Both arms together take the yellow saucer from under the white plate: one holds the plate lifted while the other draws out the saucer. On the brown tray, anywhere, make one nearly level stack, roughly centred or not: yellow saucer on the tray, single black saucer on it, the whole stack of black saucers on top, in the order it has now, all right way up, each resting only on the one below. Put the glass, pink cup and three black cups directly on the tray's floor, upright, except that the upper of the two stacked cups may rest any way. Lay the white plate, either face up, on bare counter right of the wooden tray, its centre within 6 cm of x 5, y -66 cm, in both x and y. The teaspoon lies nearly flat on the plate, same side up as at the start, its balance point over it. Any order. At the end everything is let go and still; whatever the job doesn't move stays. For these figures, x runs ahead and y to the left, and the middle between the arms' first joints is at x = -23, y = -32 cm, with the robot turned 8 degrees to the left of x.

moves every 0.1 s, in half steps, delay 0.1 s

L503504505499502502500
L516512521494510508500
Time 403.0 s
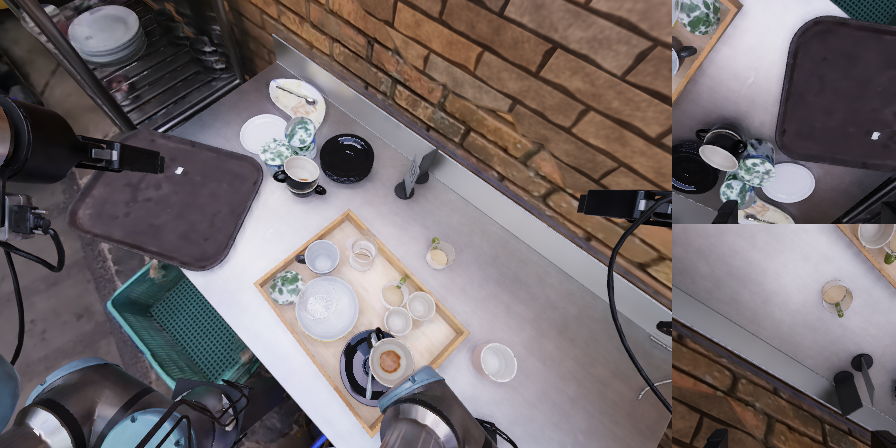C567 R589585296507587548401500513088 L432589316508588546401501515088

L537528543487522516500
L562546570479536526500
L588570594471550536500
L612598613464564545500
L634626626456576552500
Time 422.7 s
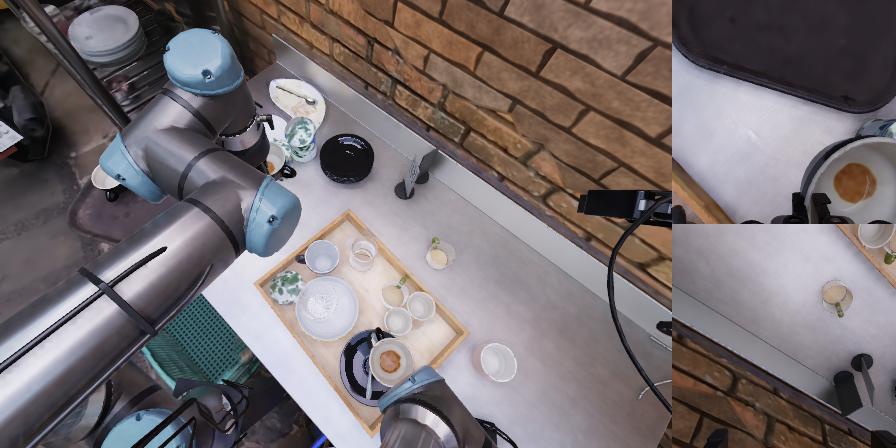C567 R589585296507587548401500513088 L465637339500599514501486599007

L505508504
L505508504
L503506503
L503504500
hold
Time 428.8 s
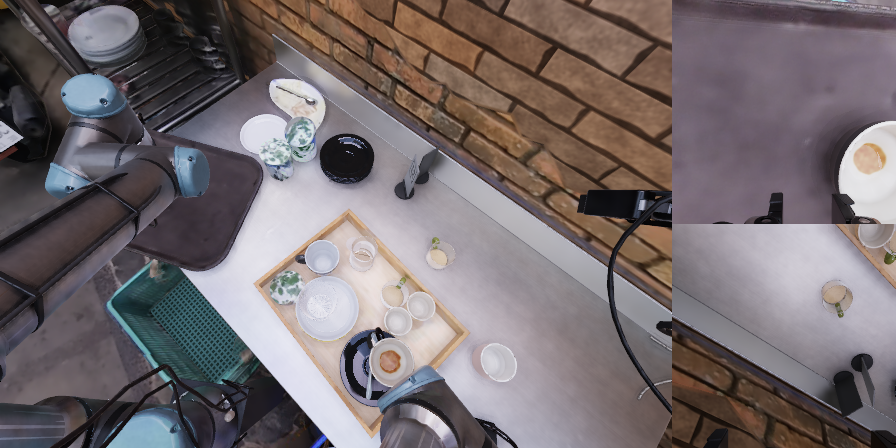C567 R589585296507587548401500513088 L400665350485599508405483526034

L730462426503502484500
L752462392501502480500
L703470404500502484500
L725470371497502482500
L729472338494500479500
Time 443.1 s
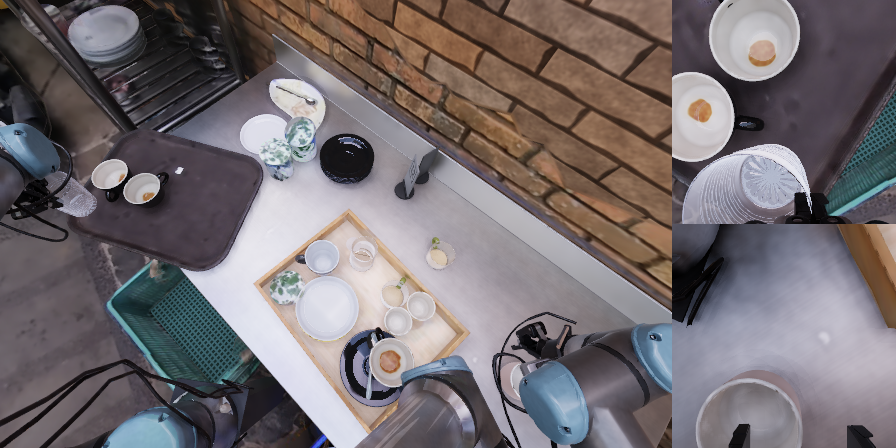C567 R597671249501600496476504597056 L347654332498599510525510404004

R497540500500500500485 L499538502
R498530499500500500487 L500530500
R498522499500500500491 L500526500
R498514499 L500526500
R498508499 L499526502
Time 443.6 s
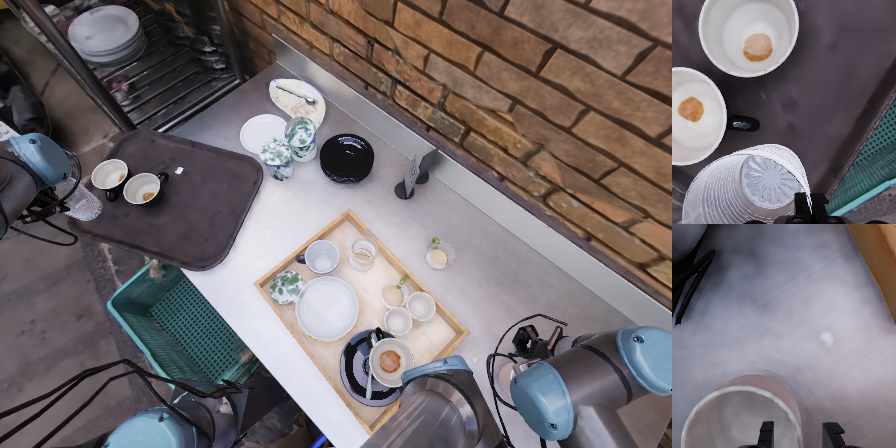C567 R597676249501600497476503597034 L346659332497599510525510404004

R498506499 L499526502
R498504499 L499524502
L499522502
L499520502
L499518502
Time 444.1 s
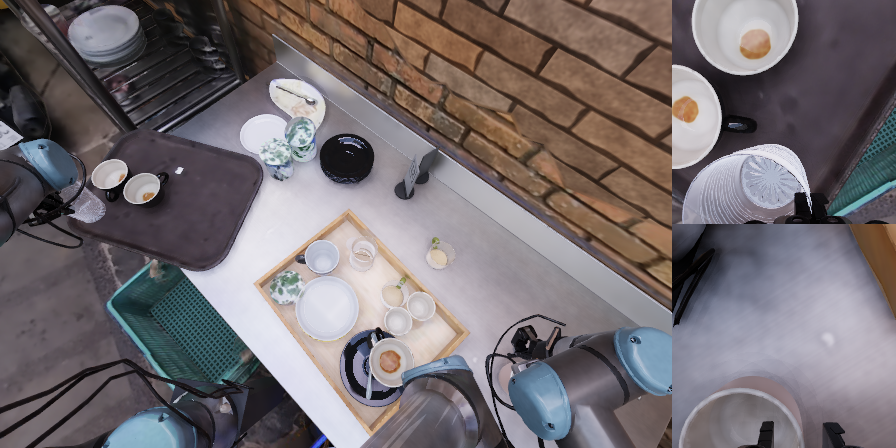C567 R597677249501600497476503597034 L346663332497599510525510404004

L500516500
L500516500
L500514500
L500514500
L499512502
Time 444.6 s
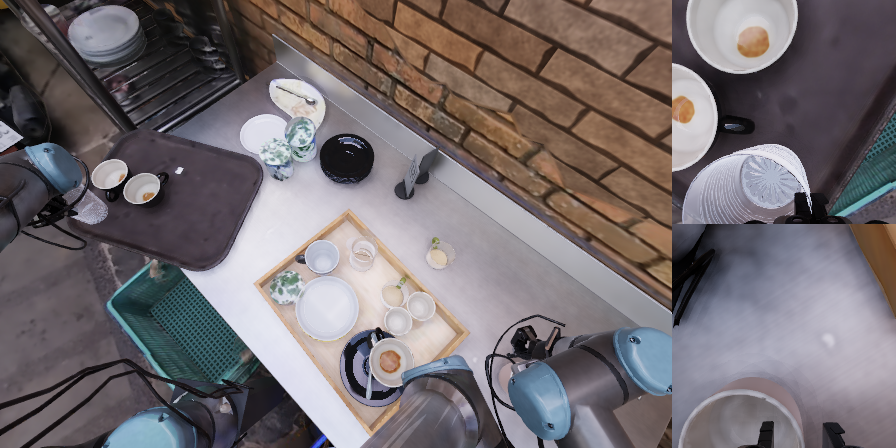C567 R597677249501600497476503597034 L346665332497599510525510404004

L499512502
L499512502
L499510502499500502496
L500510500
L500510500
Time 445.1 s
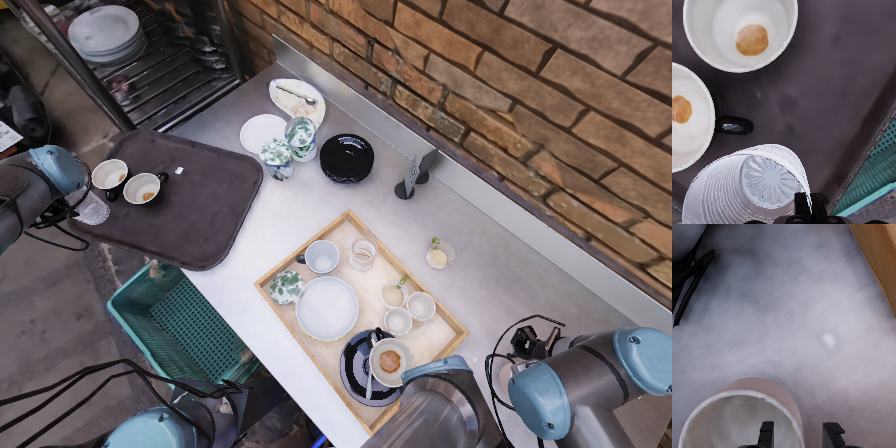C567 R597677249501600497476503597034 L346666333497600510525510404004

L500510500
L500510500
L499510502
L499510502
L500508503
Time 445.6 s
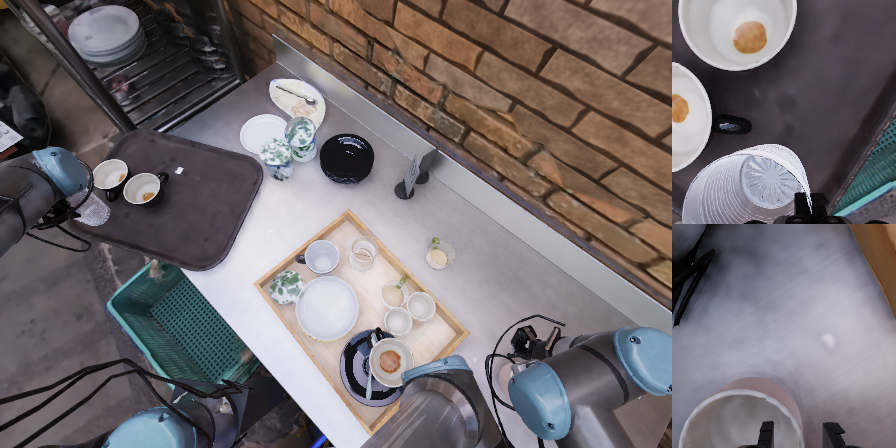C567 R597677249501600497476503597034 L346668332497600509525510404004

L502506501
L500504500
hold
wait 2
R500500500500500500466
R500498500500500500466
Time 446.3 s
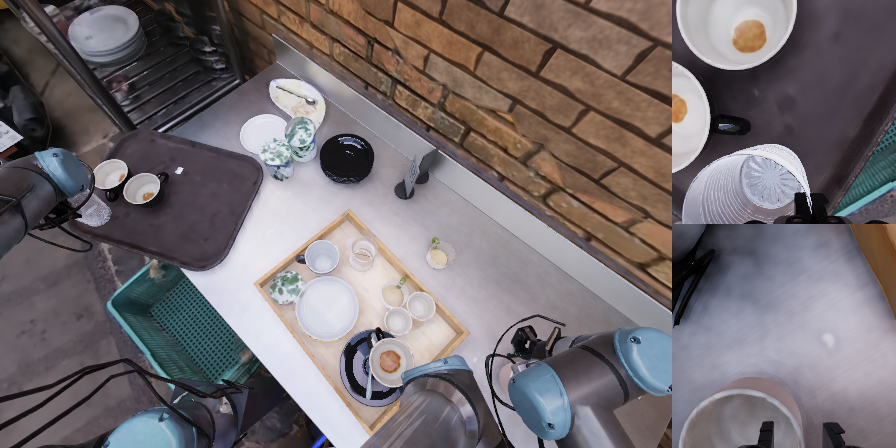C567 R597677249501600497476503597034 L346668332497600509525510404004

R500496500500500500466
R500496500
R500492500499500502475
R500488500499500502490
R500466500500500500492
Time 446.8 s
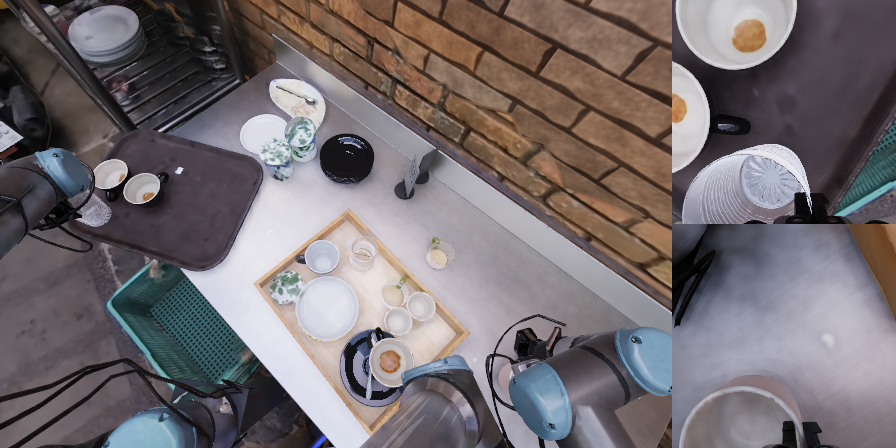C567 R597677249501600497476503597008 L346668332497600509525510404004

R500446500500500500492
R495416506500494500492
R490392512500490500493
R475376534500476500493
R463364552500464500493
